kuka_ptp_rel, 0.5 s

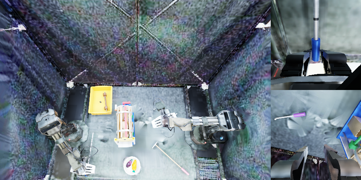R joints 2 -13 13 -19 84 73, 54 -154 240, 33 11 -94, -35 94 -1, 30. L joints -59 -4 46 -7 40 -143, -264 334 34, -16 1 -99, -2 -100 -1, 17. Camera -225 -6 1236, 45 2 -89, 2 -100 -1

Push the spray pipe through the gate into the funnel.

R: GRIP(30.3)
L: PTP_REL {A1 2.35, A2 5.39, A3 -21.62, A4 8.08, A5 12.49, A6 -4.11}
L: GRIP(0.0)
